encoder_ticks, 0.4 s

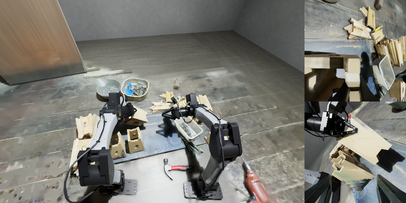R joints 9 104 74 -29 -77 -13, 354 -12 222, -3 98 -19, 71 -11 -70, 63. L joints 5 81 67 -36 31 -26, 376 177 214, 60 -46 -65, 11 -76 64, 12. Camera -121 55 862, 67 1 -75, 4 -100 2
2147,3227,2892,1713,1171,1899,63,2104,2965,2811,1635,2399,1751,12

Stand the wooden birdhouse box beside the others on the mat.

2080,3229,2957,1656,1169,2133,53,2094,2973,2732,1930,2579,1493,0
